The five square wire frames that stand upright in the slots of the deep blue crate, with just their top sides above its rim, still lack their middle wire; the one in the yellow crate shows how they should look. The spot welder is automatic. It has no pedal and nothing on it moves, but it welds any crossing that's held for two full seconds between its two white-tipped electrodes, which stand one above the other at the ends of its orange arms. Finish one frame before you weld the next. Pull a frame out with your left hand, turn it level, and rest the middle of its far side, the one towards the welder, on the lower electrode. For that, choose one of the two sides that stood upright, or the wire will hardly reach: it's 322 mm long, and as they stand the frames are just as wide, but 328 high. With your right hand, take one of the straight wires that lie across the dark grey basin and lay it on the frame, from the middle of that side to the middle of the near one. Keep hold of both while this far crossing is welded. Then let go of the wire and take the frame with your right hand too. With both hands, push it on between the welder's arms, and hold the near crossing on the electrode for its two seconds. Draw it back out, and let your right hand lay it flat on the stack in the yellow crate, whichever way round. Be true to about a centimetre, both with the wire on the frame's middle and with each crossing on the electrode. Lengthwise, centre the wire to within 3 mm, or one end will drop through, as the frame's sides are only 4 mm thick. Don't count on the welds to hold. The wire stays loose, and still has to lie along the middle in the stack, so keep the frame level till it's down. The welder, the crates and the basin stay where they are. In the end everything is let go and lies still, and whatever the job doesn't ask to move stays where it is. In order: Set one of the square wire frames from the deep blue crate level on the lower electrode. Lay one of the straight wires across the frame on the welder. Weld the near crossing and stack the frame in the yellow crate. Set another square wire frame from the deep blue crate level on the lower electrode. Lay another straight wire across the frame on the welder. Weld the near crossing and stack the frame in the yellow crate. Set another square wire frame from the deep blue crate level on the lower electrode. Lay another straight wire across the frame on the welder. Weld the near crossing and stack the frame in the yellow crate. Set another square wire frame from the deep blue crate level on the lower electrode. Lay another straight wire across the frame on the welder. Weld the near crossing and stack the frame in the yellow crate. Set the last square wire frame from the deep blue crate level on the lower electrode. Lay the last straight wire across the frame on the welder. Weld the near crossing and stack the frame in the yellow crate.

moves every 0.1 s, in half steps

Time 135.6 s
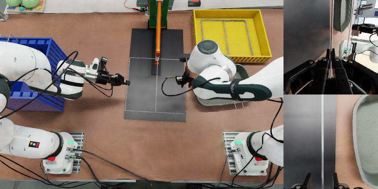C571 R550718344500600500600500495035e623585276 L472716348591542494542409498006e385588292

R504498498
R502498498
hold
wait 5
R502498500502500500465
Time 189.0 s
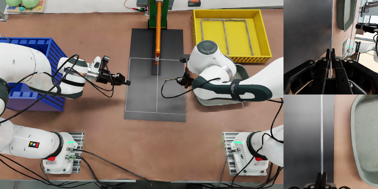C571 R551718343501600498600499494004e624585276 L473716347588547492547412498006e386588290

R519474530 L580490524496498496494
R525470547498498498496 L587488540496496494493
R515472568 L581492564496498494493
R504476584 L572496582498498492493
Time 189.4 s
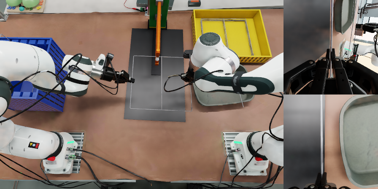C571 R557715348505600495600495496004e624585278 L479714351588546492546411500006e387589292

R492484608504498502496 L562500603498498494493
R479494624 L551506621
R467502643 L545508639
R461506653504498506496 L541512649
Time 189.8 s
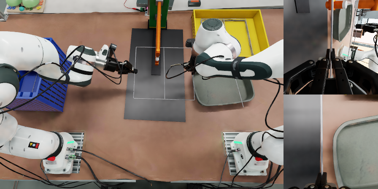C571 R560713364505600496600494497004e623587285 L482712366589546493546411500006e388593301

R457510659502498504496 L541514653498500496493
R454510661 L543514653
R452508661502498504496 L543514653500500494493
R448508661504498506496 L543510651
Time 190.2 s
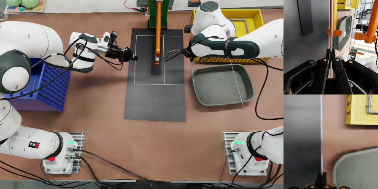C571 R561714386506600496600494498004e619593300 L483713387589546495546411500006e388600313

R445508655504498506496 L541508647
R439506651504498506496 L541506641500500494493
R437506635504498506496 L539506627500502494494
R435506623504498506496 L539506615500502492494
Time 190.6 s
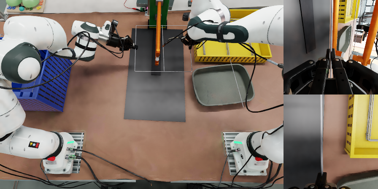C571 R560715406506600496600494499004e615602313 L482714407588547497547412500006e389608322

R436506603504498506496 L540504593498502492494
R436504585504498506496 L542504579498504492494
R439504563504500506496 L543500557498504492494
R439502547504500506496 L545498541500504492494
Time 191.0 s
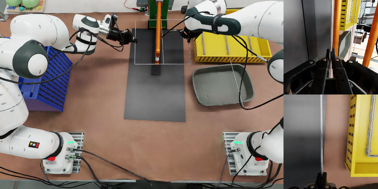C571 R560716417506600495600494499004e613609321 L481715417589546497546411501006e389614328

R439500529504500506496 L546496523500504492494
R440500517504500508496 L546494513500504494494
R440498511504500508496 L546492505498506494494
R440498509506500508496 L546492503498506494494
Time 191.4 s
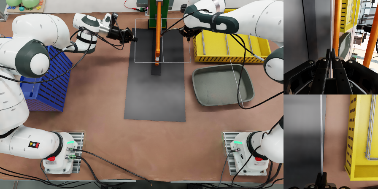C571 R560716419507600495600493499004e612611323 L481716419589546498546411501006e389616329

R440498507506500508496 L546492501498506494494
R440500507506500508496 L546494501498506494494
R440500507506500508496 L546494501498506492494
R440500507506500508496 L546496501498506492494
R434498509506500508496 L546494503498504492494
R428496512506500508496 L546492505498504492494
R416490520506500508496 L540488513498504492494
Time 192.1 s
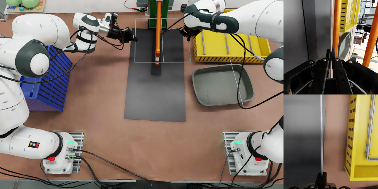C571 R560716419507600495600493499004e612611323 L482715420589546497547411501006e389616329

R405486528506500506496 L536486521498504492494
R397488532506500506496 L527488525498506492494
R391492532506500506496 L523490527498506492494
R389500530506500508496 L519498524498506492494
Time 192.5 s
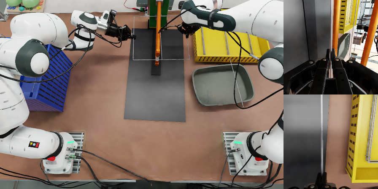C571 R558714422508600495600492500004e610614325 L479714423589546498546411501006e389616329

R389508526506500508496 L520504520498506492494
R396512520506500508496 L526508515500506492494
R402516516506502508496 L532512511500506492493
R410516510508502508496 L540512507500506492493
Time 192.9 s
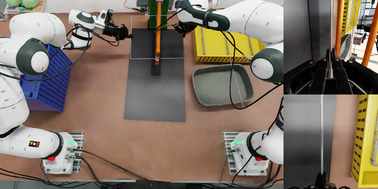C571 R553716425508599494600492501004e608620329 L475716425589546498546411502006e387618331

R416514506508502508496 L546510503500506490494
R420508504508502508496 L550506501500506490494
R420502502508502508496 L552500501502506490494
R422500502508502508496 L552498501502506490493
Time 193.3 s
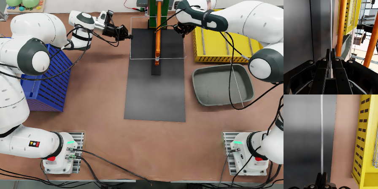C571 R553717426508599494600492501004e607621329 L474717425589546497546411502006e387619332

R422500502508502508496 L552496501502506492494
R422500502508502508496 L552496501502506492494
R422500502508502508496 L552496501502506492494
R420500502508502508496 L552496501502506492494
R420500502508502508496 L552496501502506492494
R420500502508502510496 L552496501502506492494
R420500502508502510496 L552496501502506492494
R422500502508502510496 L552496501502506492494
R422500502508502510496 L552496501502506492494
R420500502508502510496 L552496501502506492494
R420500502508502510496 L552496501502506492494
R420500502508502510496 L552496501502506492494
R420500502508502510496 L552496501502506492494
R422500502508502510496 L552496501502506492494
R420500502508502510496 L552496501502506492494
R420500502508502510496 L552496501502506492494
R420500502508502510496 L552496501502506492494
R420500502508502510496 L552496501502506492494
R420500502508502510496 L552496501502506492494
R422500502508502510496 L552496501502506492494
R420500502508502510496 L552496501502506492494
R422500502508502510496 L552496501502506492494
R420500502508502510496 L552496501502506492494
R420500502508502510496 L552496501502506492494
R420500502508502510496 L552496501502506492494
R420500502508502510496 L552496501502506492494
R420500502508502510496 L552496501502506492494
R424498500508502510496 L556496501502506492494
R428496498508504510496 L562494499502506492494
R442490497510504510496 L576488498504508490494
R456484493510504508496 L592482496504508490494
R470478481512504508496 L604476488506508492494
R479474470512504510496 L614474478506508492494
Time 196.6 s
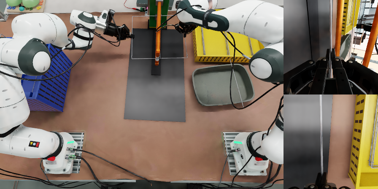C571 R556716426510599494600490500004e608620328 L477716425589546497546411501006e388619331

R473476445512504510496 L605476458504508492494
R466478427510504512496 L591478438504506492494
R454480401510504512496 L574480412502506492494
R445482383510504512496 L558480389502504494494
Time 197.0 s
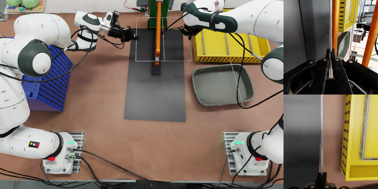C571 R562715419511599494599489499004e612611322 L484715420589545495545411499006e389617330

R439482359510504512496 L547478363502504496494
R439482341508504512496 L539474347
R442480329508504512496 L534472337
R444482325508504512496 L530470333
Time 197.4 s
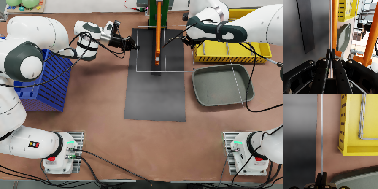C571 R563714400512599494599488499004e615600311 L485715401589545494545411500006e389608322

R446484323508506514496 L524470332
R450486323508506514496 L520470336504502498494
R454486325508506514496 L515470340
R458486329508506514496 L513470344506502498494
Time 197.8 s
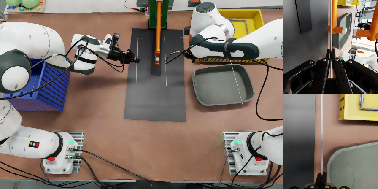C571 R563713377512599494599487499004e619591296 L485714379589546493546411500006e388598310

R462486335508506512496 L511472352506502498494
R463486343506506512496 L507472358506502498494
R467486359506506512496 L505472374506502498494
R469488373508506512496 L502474388506500498493
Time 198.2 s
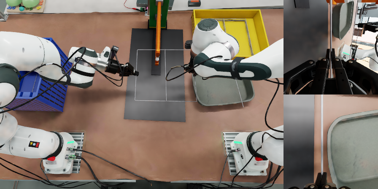C571 R562713356512599493599488498004e623586283 L484714359588546491546411500006e388592299

R472488385508506510496 L502474400508500498494
R476488391508506510496 L500476404508500498493
R480488394506506510496 L500476408506500498493
R484488396506506508496 L498476408506500498493
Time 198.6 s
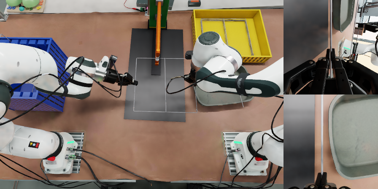C571 R561712342512599493599488498004e626585273 L483713345588546491547412500006e388588289

R488488408506506508496 L498476420508498498493
R494488418508504508496 L498476430508498498493
R497490436506506508496 L499478448508498498493
R499492452506506508496 L499480464508498498493
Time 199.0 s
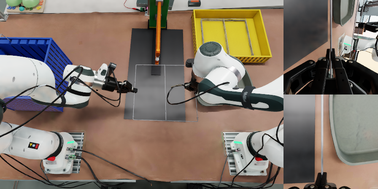C571 R561712331512599493599488498004e630584266 L483712334588547491547412500006e388586280

R501494470506506508496 L498482482508498498493
R500496480506506508496 L498484492508498498493
R500496486506506506496 L500486498506498498493
R500498486504506506496 L500488500506498498493
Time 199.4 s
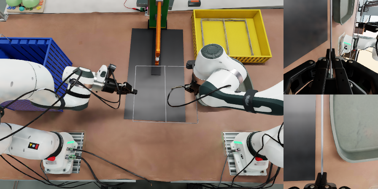C571 R561711330511599494599489498004e631584264 L483712333588547491547412500006e387585278

R500498486504506506496 L500488500506498498493
R500498486504506506496 L500488500506498498493
R502496488504506504496 L500488500506498498493
R502496490504504504496 L500488502
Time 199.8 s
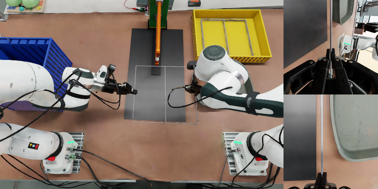C571 R560711329509599494600491496004e632584263 L483711332588547492547412499006e387585277

R502496494 L500490502
L500494502
L498498504
R500504502 L498502504
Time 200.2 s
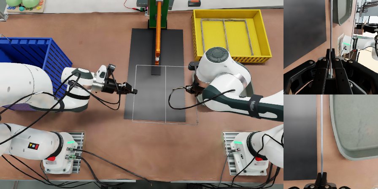C571 R561710328507600496600492495004e633584260 L483710332588546493546411497006e387585275

R500504502 L498504504
R500504502 L498506504
R500504502 L498506504
R500504502 L498506504
R500504502 L498506504
R500504502 L498506502
R500504502 L498506502
R500504502 L498506502
R500504502 L498504502
R500504502 L498504504
L500504504
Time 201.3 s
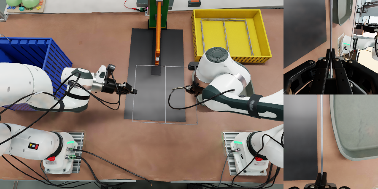C571 R560711328507600496600493495004e633584260 L483710332588546493546411497006e387585275

L500504504
L500504502
hold
R504498502
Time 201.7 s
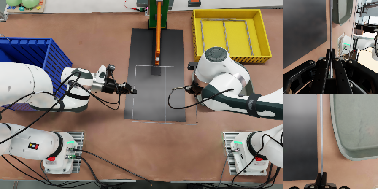C571 R560711328507600495600492495004e633584261 L482710332588546493546411498006e387585275

R504496502
R504496502
R504496502
R504496502 L502500502500500500538
R504496502 L502500502500500500538
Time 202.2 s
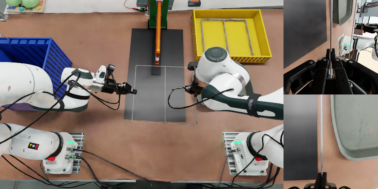C571 R561711328508600495600492495004e633584261 L482710333588546493546411498011e387585275

R504496502 L502500502500500500538
R498496504 L504500498500502500529
R500494508 L500494492500504500517
R508494510504496502496 L492488492500504500505
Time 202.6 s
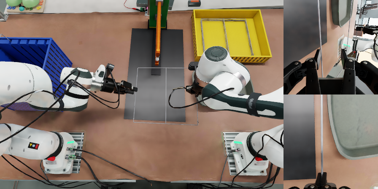C571 R562711328508599494599491494004e633584261 L481710334588546494546411499044e387585275

R528494521504492502496 L466472493
R549492529502488502496 L442456495
R581490542504484504496 L406424494496506514500
R607486548504482504496 L380396491493506528500
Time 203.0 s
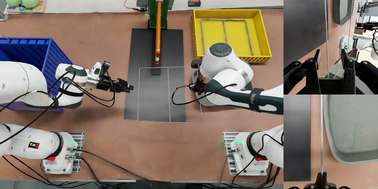C571 R568712332508599492600492499004e634584262 L474708336587549491549413500044e385585270

R633482557506480506496 L360364487489506548500
R647478559508478506496 L348344483489506560500
R655478559508476508496 L340338479488506570500
R655478559508474508496 L340342483488506574500
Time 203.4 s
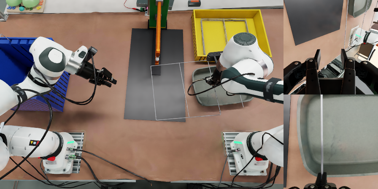C571 R589711342506600493599495509004e639584258 L452688335569570480572430503044e380586246

R653482565508476506496 L342350491486504574500
R648484573506480506496 L346358501484504576500
R640490589506486504496 L344368511484504574500
R636496605506490502496 L340376518486506572500
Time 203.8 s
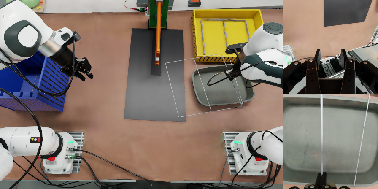C571 R612710352503600494599498517004e642585257 L428667334538588473592461503044e382589236

R627500623506494500496 L333388528491506568500
R623506639 L327400536493506564500
R617514649502500498496 L321418544497504560500
R615520657 L317432550501504554500
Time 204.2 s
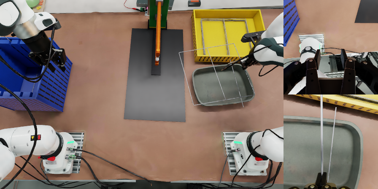C571 R631709368502600496599499517004e641584268 L401654337507595470600493500044e383588240

R611524660500502496496 L315450554507504548500
R604526662500502496496 L311462556511506542500
R594526664500506500496 L309476556515508536500
R586526666502506502496 L309484560521510534500
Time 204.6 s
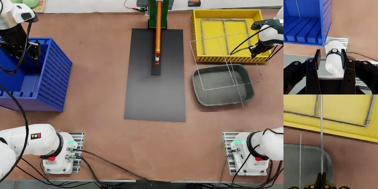C571 R649713389504600495599497514004e638587288 L372650345486596475599514499044e383587243

R582526668502508502496 L309492562523510533500
R578526668500508502496 L309500560525512533500
R572526668500510502496 L309504558525512531500
R568526672500510504496 L309504556525512531500
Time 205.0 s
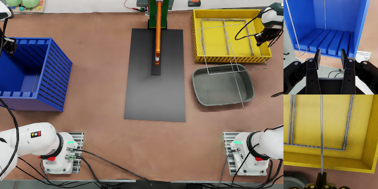C571 R661716407505600496600496509004e637594306 L346650353473595486596527498044e383587244

R562528673500510504496 L319516552521512530500
R558528673500510504496 L331528548519510528500
R550532669500510504496 L361560539514510522500
R542534663502510506496 L385584532510508516500
